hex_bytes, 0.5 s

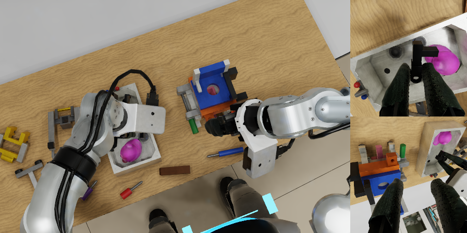R 77 736 186, -47 87 16, -84 -38 -39, 32. L -90 842 204, 16 98 11, -7 12 -99, 12. Camera 951, 0 97 26, 100 0 0

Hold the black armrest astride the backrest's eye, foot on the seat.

7BD93082755792386E91AA107C76A8A3FA12B4BFFF
